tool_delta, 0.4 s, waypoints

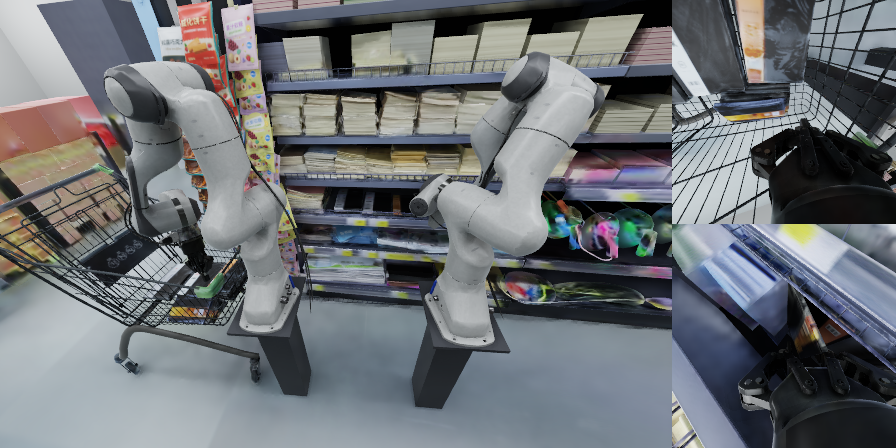R 460 622 1012, 54 40 75, -69 72 11, 43. L -543 690 638, 19 92 -35, 93 -28 -23, 1. Camera 689, -3 58 81, 100 6 0

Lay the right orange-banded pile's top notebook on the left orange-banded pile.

R496495494506494493491 L500500500500500500501
